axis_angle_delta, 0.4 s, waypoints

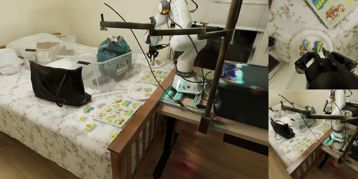R 437 -471 72, -2 -8 -100, 71 70 -7, 28. Camera -228 1201 718, 41 -77 -49, -88 -47 0

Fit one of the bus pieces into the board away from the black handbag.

position: 0.7 -1.1 -4.0; rotation: 0.79 0.47 -0.39 0.9; gripper: 2.8
